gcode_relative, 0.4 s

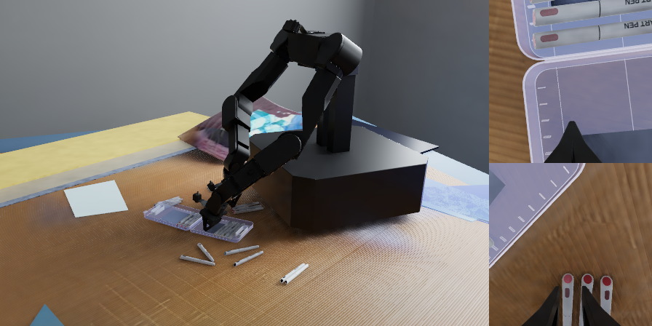R 338 -16 48, 2 1 -100, 3 -100 -1, 19. L 483 96 15, 30 -31 -90, -79 -61 -6, 0. Camera 908 1682 881, -32 -88 -34, -94 35 0

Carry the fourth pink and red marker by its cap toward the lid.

T1 G91 G1 X-10.3 Y3.9 Z-5.9 A-0.3 B0.7 C-0.9 S18.3
